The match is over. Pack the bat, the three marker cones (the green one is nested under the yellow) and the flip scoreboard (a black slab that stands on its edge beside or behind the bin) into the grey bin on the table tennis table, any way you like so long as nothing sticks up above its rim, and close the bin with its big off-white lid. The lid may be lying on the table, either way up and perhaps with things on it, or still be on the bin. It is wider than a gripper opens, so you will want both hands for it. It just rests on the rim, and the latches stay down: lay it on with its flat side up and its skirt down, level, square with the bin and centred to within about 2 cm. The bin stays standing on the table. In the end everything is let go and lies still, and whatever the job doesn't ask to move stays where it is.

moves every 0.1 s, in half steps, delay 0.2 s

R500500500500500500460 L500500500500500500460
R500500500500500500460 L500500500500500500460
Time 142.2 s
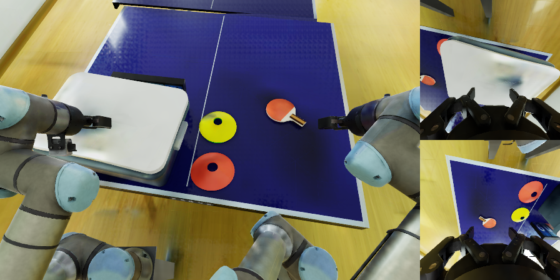C560 R595644347500589545400498503088 L414643351502588547400502500087

R500500500500500500460 L500500500500500500460
R500498500500500500460 L500500500500500500460
R500500500500500500460 L500500500500500500460
R500500500500500500460 L500500500500500500460
R500500500500500500466 L500500500500500500465
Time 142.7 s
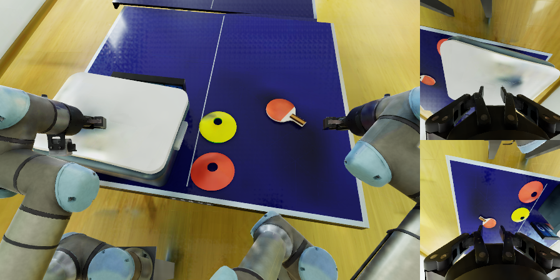C560 R595644347500589545400498503041 L414643351502588547400502500040

R500500500500500500482 L500498500500500500480
R500500500500500500494 L500500500500500500493
hold
hold
L500498502
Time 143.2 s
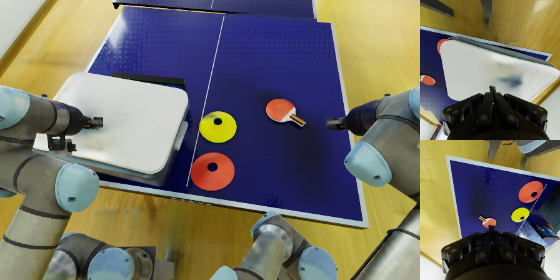C560 R595644347500589545400498503000 L414643350502588547400502500000

L499498504498502502500
L497496507499506504500
L494496509495510507500
L493494514495514507500
L490492519493518508500
L489492523494520509500
L485492526490524512500
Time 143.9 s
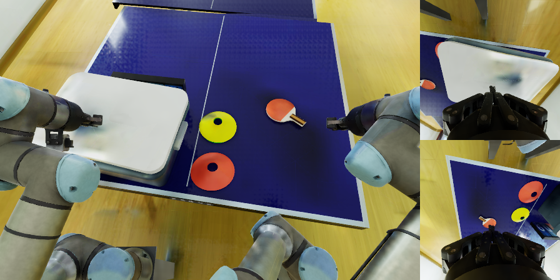C560 R595644347500589545400498503000 L413642353502590545400498508000

L484494530490526512500
L480494533488530513500
L477496536490530512500
L474496540488534513500
L470498543488536511500
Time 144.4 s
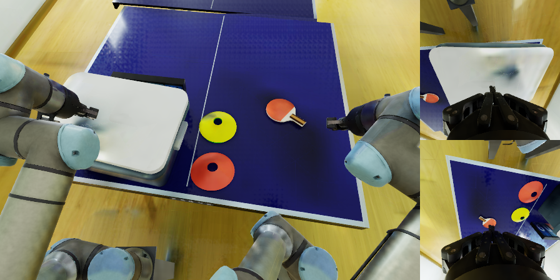C560 R595644347500589545400498503000 L410641360502593537405490529000

L467500546488538511500
L463502547488538509500
L457506548490540508500
L454508551489542506500
L449512550489544506500
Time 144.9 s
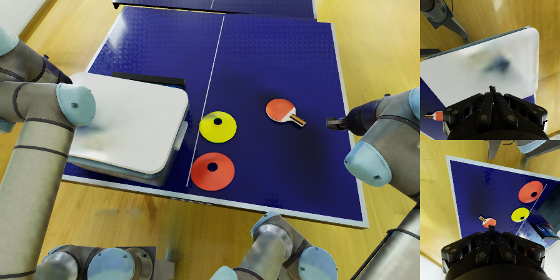C560 R595644347500589545400498503000 L402641370504596528419487557000

L446514553489544504500
L441518551490544502500
L437524550492544500500
L432526547493544497500
L428530546495544497500
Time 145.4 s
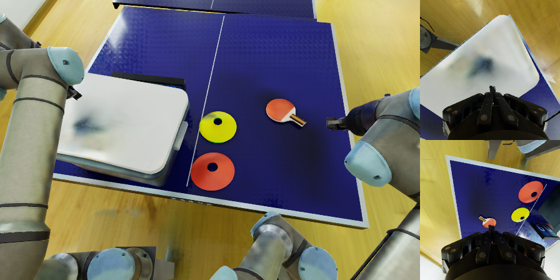C560 R595644347500589545400498503000 L390644382509598518443490582000

L425530543497542495500
L425534541497542495500
L424536537499540494500
L423540533501540494500
L422540527502536491500
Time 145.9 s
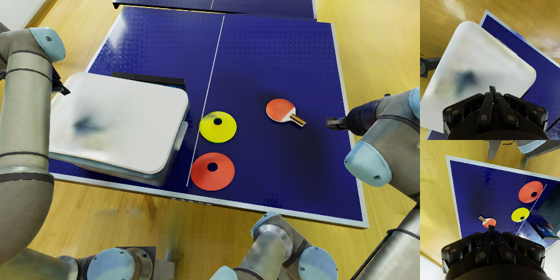C560 R595644347500589545400498503000 L373651392518598511473494596000

L423540525502536491500
L425540522502534491500
L430540517505532493500
L432540515505528493500
L437538509507526492500
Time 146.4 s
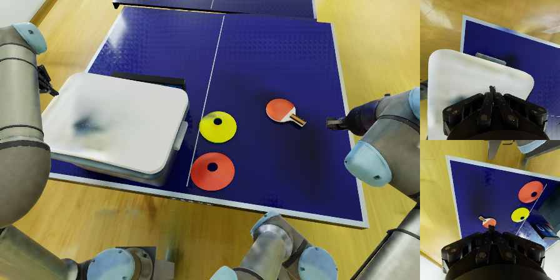C560 R595644347500589545400498503000 L356660397526596507500492600000

L440536509507524492500
L446532505507522492500
L454528504505518495500
L460524503503516495500
L469522500503512495500
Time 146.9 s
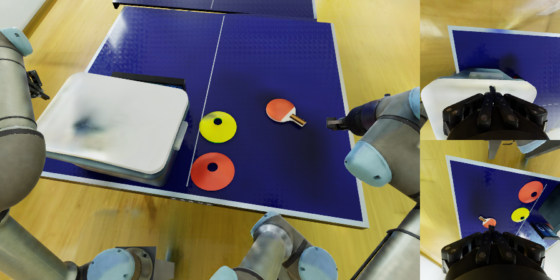C560 R595644347500589545400498503000 L343668399533594507518487598000

L476516501503508495500
L485510499
L492504500
hold
hold
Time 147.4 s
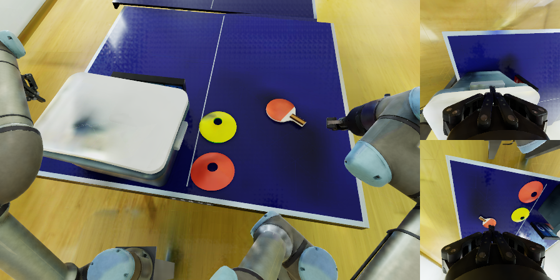C560 R595644347500589545400498503000 L339671399535593507523485596000

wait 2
R497500505500498500500
R485502516500490498500
R466504532500480498500
R445506549499468496500
R426510563499460494500
R401514574498450492500
R376520580498444490500
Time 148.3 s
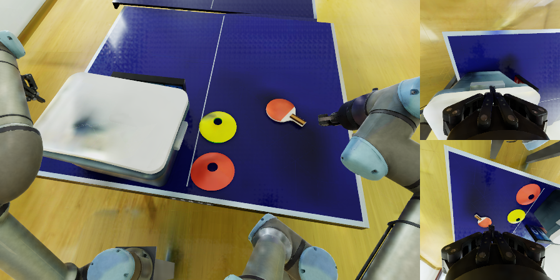C560 R587645354494589544401500485000 L338671399535593506523485596000

R349526579498440490500
R324534575500436490500
R303540563500434492500
R285548546502432491500
R274552526502434491500
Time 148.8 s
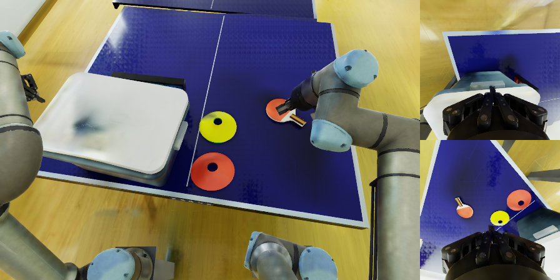C560 R552652371481591537419507442000 L338671399535593506523485596000

R272556506502438491500
R278554486502442491500
R291554469503446493500
R313550458505452493500
R345544455503460495500
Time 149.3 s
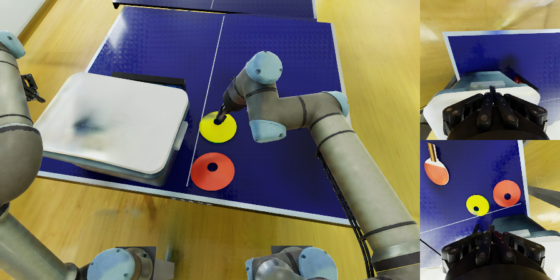C560 R502664372471592527456512411000 L338671399535593506523485596000

R385532461503470495500
R429520474502482498500
R469508490502492500500
R492502500
hold
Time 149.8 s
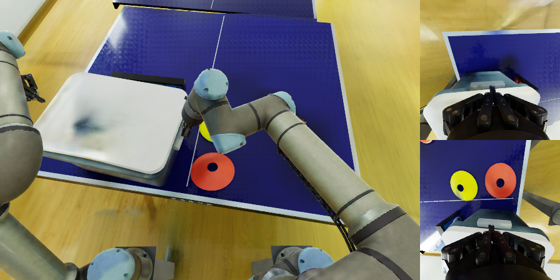C560 R478671364469592522476515404000 L338671399535593506523485596000

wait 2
R496504501 L504504499
R492508502 L508508500
R490510502 L510510500
R492510502 L510506500
R492510502 L510506498
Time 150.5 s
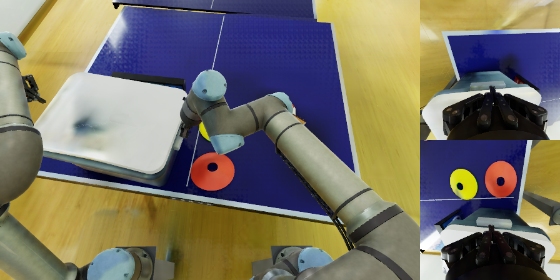C560 R477672365468592522476515404000 L339672399535593506523485596000

R492510502 L510506498
R494508501 L508506500
R496506501 L506504501
R496506501 L506504501
R494506501 L508502498
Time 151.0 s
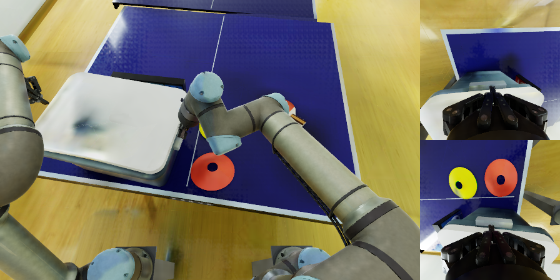C560 R476673365468592522476515404000 L340674399535593506523485596000

R494506501 L508502498
R496506501 L506502499
R496504501 L506502501
R496504501 L506502501
R496506501 L506502501
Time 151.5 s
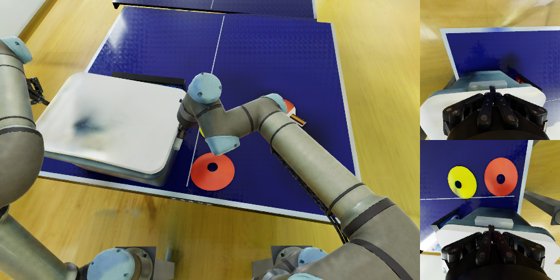C560 R475674365468592522476515404000 L341675399535593506523485596000

R496506501 L506502499
R496506501 L506502499
R496506501 L506502499
R496504501 L508504500
R494504499 L508504500
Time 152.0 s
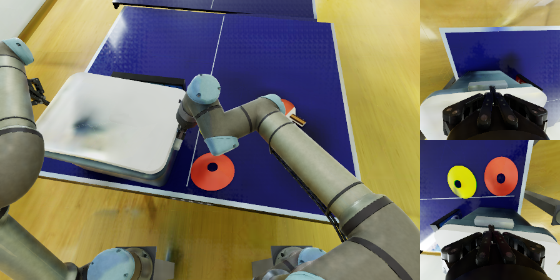C560 R474675366468592522476515404000 L342676399535593507523485596000

R494502499 L508502500
R494502499 L508502500
R496502499 L508502498
R496500499 L508500498
R496500499 L508500498
R496500499 L508500498
R496500499 L508500498
R496500499 L508500498
R496500499 L508500498
R496500499 L510500498
R496500499 L508500498
R496500499 L508502498
R496500499 L508502500
R496492499 L508494500
R496484499 L508486500
R496474499 L508476500
R496464499 L508470500
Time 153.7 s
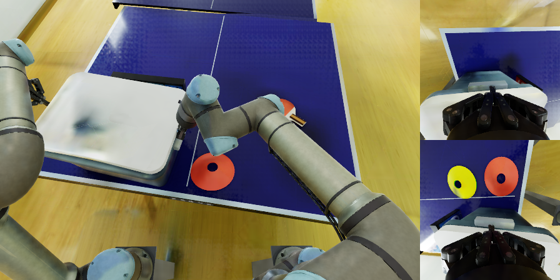C560 R474675366469593522476514404000 L342675398535594507523485596000

R496460499 L507466503
R496470499 L507474503
R496482499 L507486503
R496492499 L508498500
R496494499 L506500501
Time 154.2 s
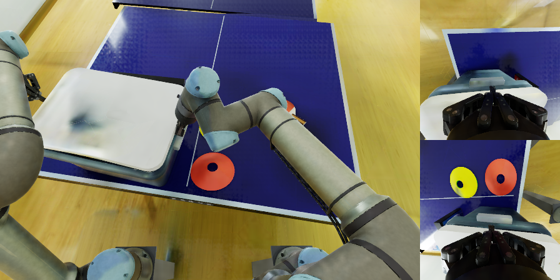C560 R474670365469592522476514404000 L342669398535593507523485596000

R496494501 L506500501
R496496501 L506498501
R496496501 L506498501
R496496501 L506498501
R496496501 L506498501
R496496501 L506498501
R496496501 L506498501
R496496501 L506498501
R496496501 L506498501
R496496501 L506498501
R504494499 L516496499
R514494499 L524496497
R524492497 L536494496
R528492496 L538494496
R530492496 L540492496
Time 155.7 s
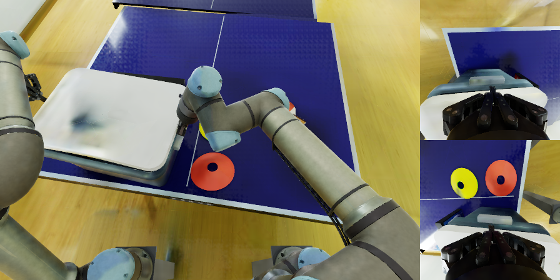C560 R476669365469592522476515404000 L344669398535593506523485596000

R525494495 L538494496
R525494495 L538494496
R528494496 L538494496
R530492496 L541492493
R530492496 L542492495
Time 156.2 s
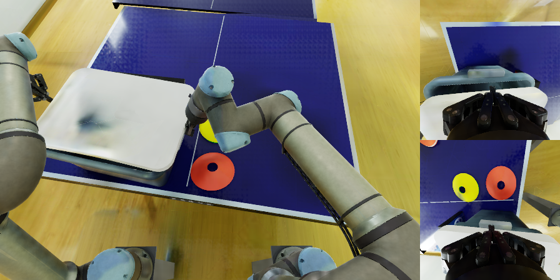C560 R483668365469592522476515404000 L351669397535594506523485596000

R530492496 L540494494
R530494496 L540494496
R528494496 L540494494
R523494495 L536494496
R524494497500498500500 L536494496
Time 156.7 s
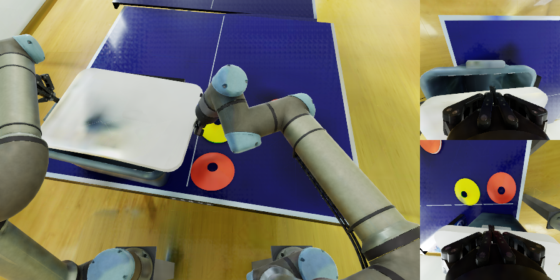C560 R491667364469592522476515404000 L359668396535594506523485596000

R525494495 L538494496
R530494496 L540492494
R528494496 L540492494
R528494496 L540494494
R530494496 L540494496
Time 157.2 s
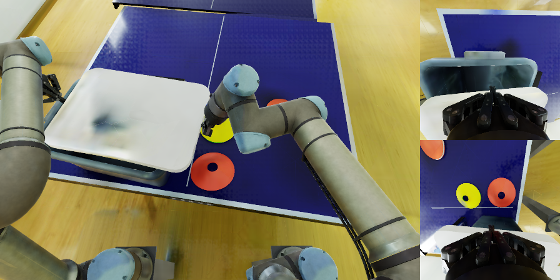C560 R498667363469593522477515404000 L365667394535594506523485596000

R529492494 L542494495
R524494497 L536494496
R524494497500498502500 L536494494500498498500
R524494497 L536494494
R530494496 L540494494
